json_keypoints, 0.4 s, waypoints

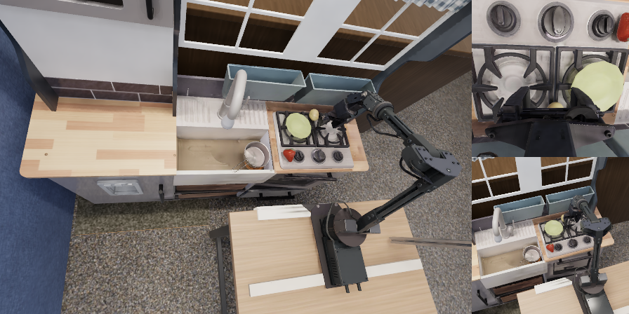R 345 -24 71, -1 16 -99, -3 99 16, 56. Camera 0 499 700, 32 -26 -91, -9 -96 25
{"arm": {"points": [347.0, -42.3, 189.3, 346.7, -61.1, 64.9, 344.2, 13.9, 76.7]}}

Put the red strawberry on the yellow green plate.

{"arm": {"points": [281.4, 78.0, 204.0, 303.4, 44.1, 84.8, 267.0, 110.8, 83.3]}}
